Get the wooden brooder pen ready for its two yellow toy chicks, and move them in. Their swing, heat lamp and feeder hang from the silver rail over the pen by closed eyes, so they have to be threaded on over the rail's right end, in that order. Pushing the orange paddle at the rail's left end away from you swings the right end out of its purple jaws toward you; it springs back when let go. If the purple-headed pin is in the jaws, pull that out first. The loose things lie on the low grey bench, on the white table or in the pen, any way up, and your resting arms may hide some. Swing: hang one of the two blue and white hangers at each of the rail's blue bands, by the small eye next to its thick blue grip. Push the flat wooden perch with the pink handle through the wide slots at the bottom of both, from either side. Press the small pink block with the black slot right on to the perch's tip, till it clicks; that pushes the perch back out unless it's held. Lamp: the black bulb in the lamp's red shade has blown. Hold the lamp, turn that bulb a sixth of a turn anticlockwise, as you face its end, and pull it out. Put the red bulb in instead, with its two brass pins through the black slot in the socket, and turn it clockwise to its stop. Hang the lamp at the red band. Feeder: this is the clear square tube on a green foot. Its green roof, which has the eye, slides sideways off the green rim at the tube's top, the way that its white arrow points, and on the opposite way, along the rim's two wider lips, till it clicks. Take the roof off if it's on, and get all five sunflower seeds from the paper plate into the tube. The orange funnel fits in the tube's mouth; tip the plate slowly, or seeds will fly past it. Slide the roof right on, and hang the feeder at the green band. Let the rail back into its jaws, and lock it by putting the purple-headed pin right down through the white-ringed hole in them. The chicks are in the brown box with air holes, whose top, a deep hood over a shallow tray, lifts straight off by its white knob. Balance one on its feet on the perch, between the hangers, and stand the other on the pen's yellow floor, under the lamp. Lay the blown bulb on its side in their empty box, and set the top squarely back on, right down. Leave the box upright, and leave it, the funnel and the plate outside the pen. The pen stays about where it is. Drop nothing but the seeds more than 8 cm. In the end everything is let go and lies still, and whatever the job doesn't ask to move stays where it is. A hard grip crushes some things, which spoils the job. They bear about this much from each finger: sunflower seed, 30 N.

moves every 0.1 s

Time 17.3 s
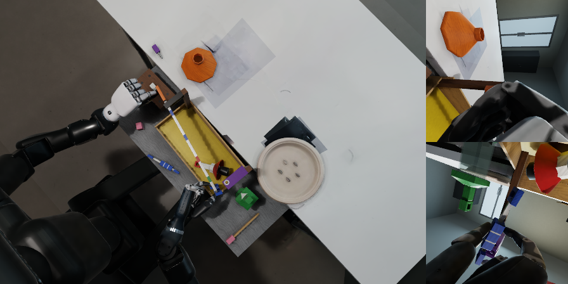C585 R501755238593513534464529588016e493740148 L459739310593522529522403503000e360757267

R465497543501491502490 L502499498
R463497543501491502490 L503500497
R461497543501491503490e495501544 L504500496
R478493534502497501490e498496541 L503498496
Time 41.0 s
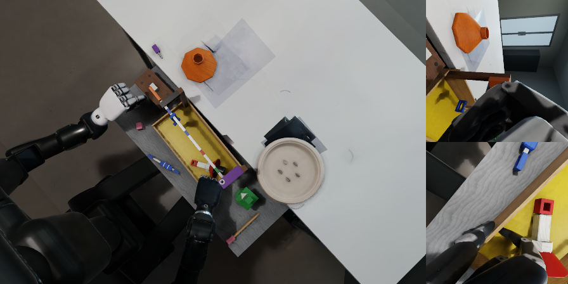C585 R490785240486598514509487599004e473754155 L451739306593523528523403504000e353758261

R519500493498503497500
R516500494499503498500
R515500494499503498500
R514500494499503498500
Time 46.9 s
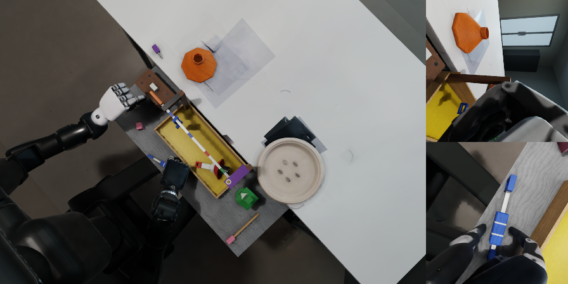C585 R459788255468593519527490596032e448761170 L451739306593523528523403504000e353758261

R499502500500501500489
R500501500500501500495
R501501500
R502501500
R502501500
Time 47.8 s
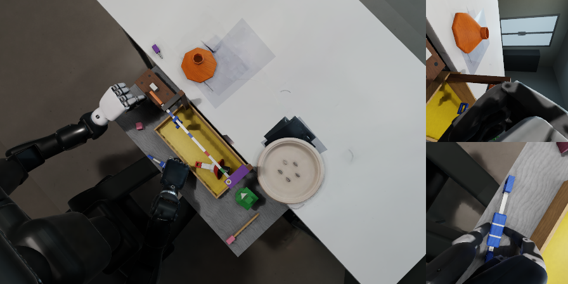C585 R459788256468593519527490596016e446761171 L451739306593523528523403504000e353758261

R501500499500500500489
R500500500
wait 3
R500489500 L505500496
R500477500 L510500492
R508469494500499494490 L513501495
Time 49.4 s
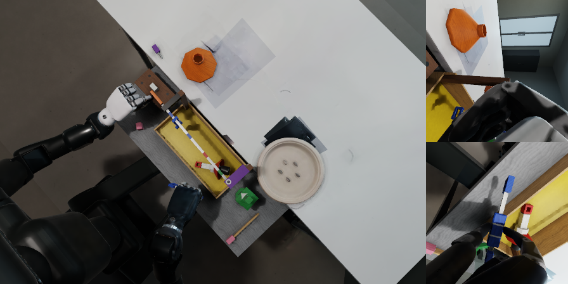C585 R482762233524596517496483599015e470756154 L456739306593523528523403503000e358759261

R535478465498492475490e540477458 L503500502
R534480472498490472490e541472457 L503499502
R536480477498488467490 L503499502
R528486487497487470490 L504499502
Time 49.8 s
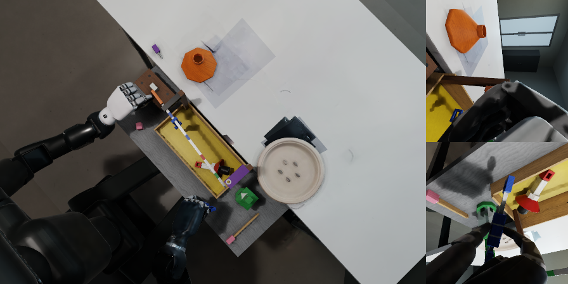C585 R493755225556580523475490596015e482747140 L456739307593523528523403503000e359759261

R520493494496488474490 L504499503
R513496500496490480490e526475488 L504499503
R509497502497492484490e527474493 L503499502
R516490505498490478490 L503499502
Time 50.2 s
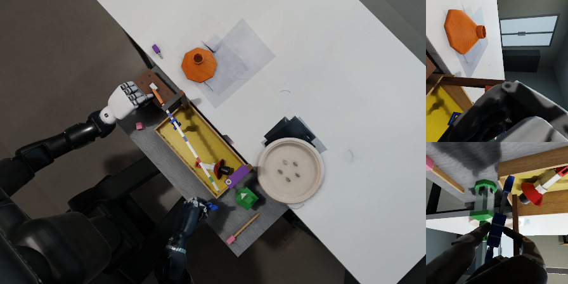C585 R496753226572563530459504591015e490740135 L457739308593523528523403503000e359759262

R516490507498487475490 L504499502
R512494506497487476490 L504500502
R512495504497488477490e522473496 L504499502
R509496503498492484490e522473500 L503499501
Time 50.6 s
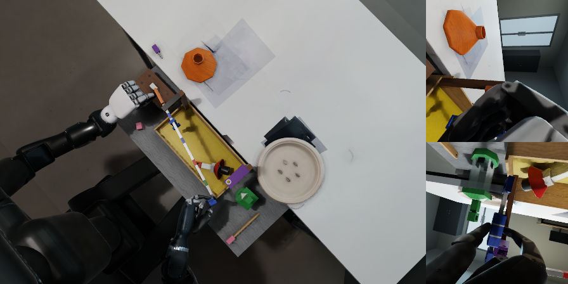C585 R499753228581541542447522582015e495733133 L458739308593523528523403503000e360759263

R513490503500495488490 L502499501
R509489503502498493490
R503496500
R501498500
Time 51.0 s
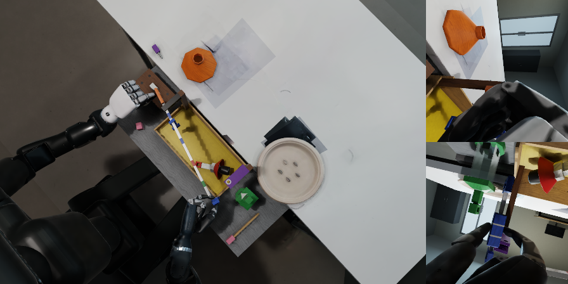C585 R501751229583534545446526580015e499729133 L458739308593523528523403503000e360759263

hold
hold
hold
hold
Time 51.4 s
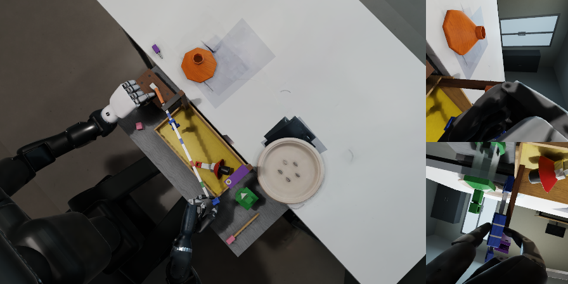C585 R502750229583534545446525581015e499729133 L458739308593523528523403503000e361759263

hold
R494500502
R488500504
R485500505
R484501505e505499515
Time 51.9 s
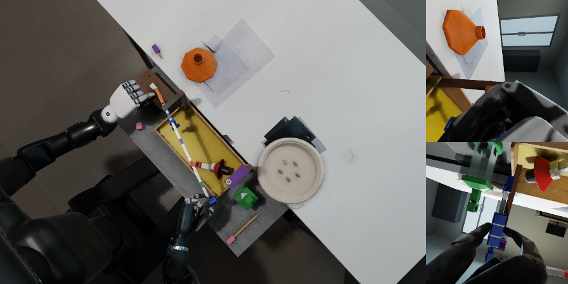C585 R498751229583534544447526581015e498730135 L458739308593523528523403503000e361759263

R490501503e507495511
R498494504
R501494503
hold
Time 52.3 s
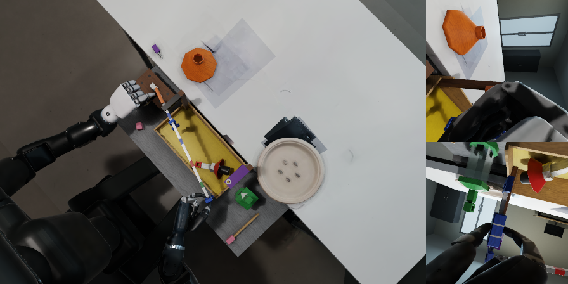C585 R496751230583533545446526580015e500729137 L458739308593523528523403503000e361759263

hold
hold
hold
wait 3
R500502502
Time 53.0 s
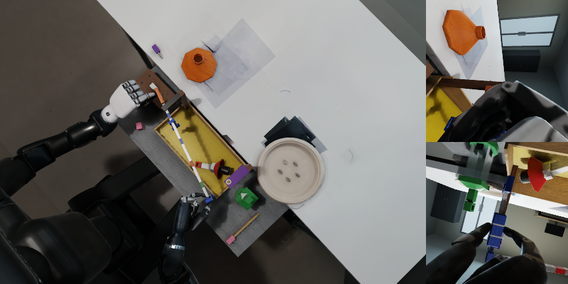C585 R496751230583533545446526580015e500729138 L458739308593523528523403503000e361759263

R500503504
R498502506
R497502507e506495515
R496502509e507494518
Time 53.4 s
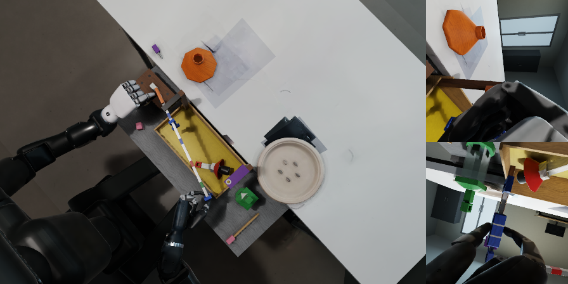C585 R496751232583533544447525581015e500730141 L458739309593523528523403503000e361759263

R497499512499500499490
R494500513
R493500513
R495501508
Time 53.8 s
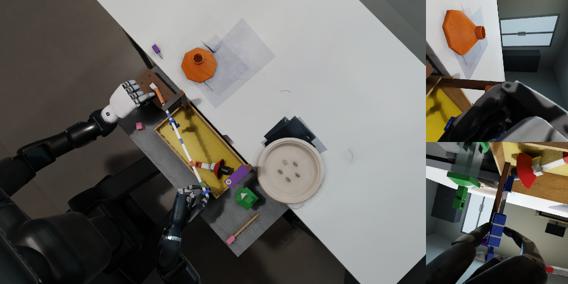C585 R494751236583533544447526581015e501730146 L458739309593523528523403503000e361759263

R498501504e503497507
R500502501e503496503
hold
hold
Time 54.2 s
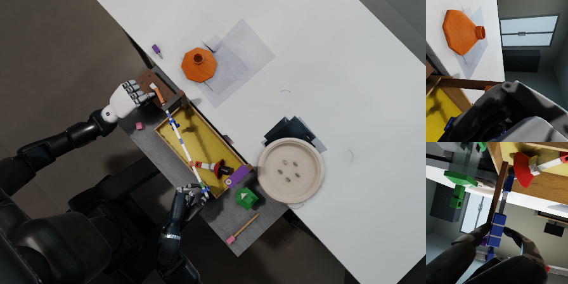C585 R494751237583533544447526581015e502729148 L458739309593523528523403503000e361759263

R501502499
R500502499
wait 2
R498501504
R495500508
R492500515
R489499520
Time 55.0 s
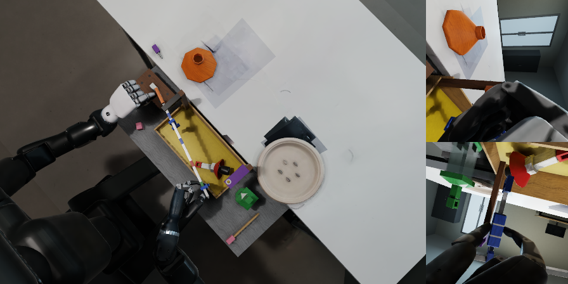C585 R493751240584533543448526581015e501730152 L458739309593523528523403503000e361759263

R487499524e500500532
R485499526e499498535
R485498528
R485498528
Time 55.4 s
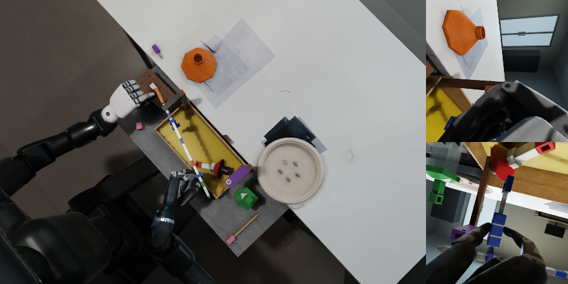C585 R489751249584533543448526581015e500731163 L458739309593523528523403503000e361759263

R484498527
R484499526
R483499526
R484499526
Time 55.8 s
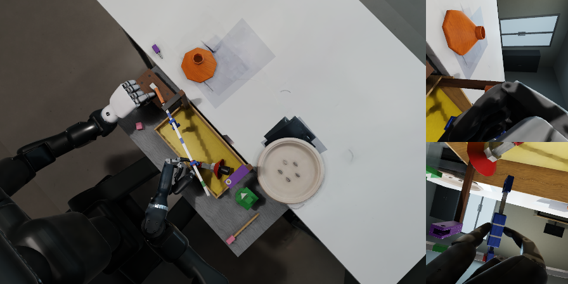C585 R485751258584533543448526581015e497732173 L458739309593523528523403503000e361759263

R484499526e492496530
R484499526e492495530
R483499527
R483498527
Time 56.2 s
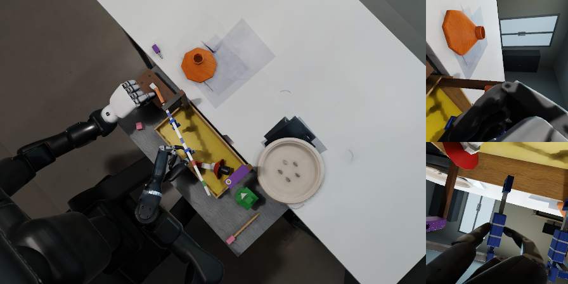C585 R480751267584533543448526581015e494731183 L458739309593523528523403503000e361759263

R484498522
R487499517
R492499510
R495499505
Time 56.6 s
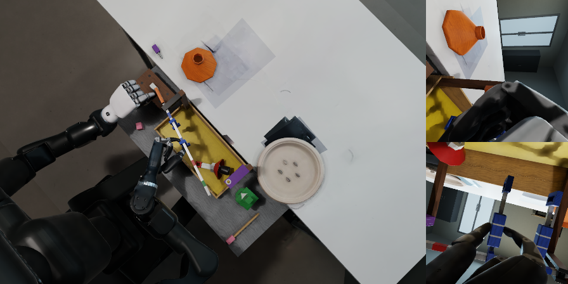C585 R477751272584533543448526581015e490731188 L458739309593523528523403503000e361759263

R497500502
R497500501
R497499501
R498499501
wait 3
R500500500500499500514
R500500500500499500507
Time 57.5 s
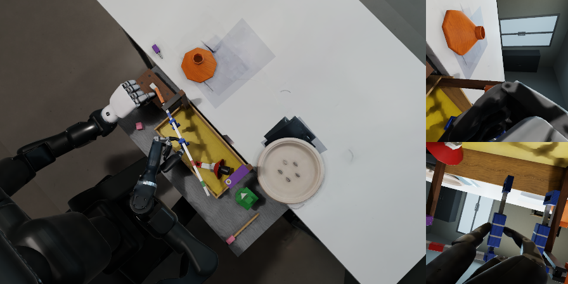C585 R476751273583533544447526581016e490731189 L458739309593523528523403503000e361759263

hold
hold
hold
hold
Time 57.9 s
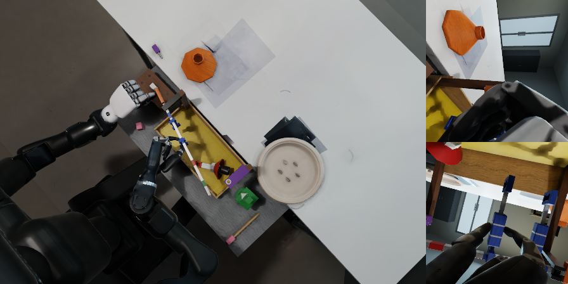C585 R476751273583534544447526580016e490731189 L458739309593523528523403503000e361759263

R501500499500500500519
R501500499500500500519
R501500500500500500511
hold
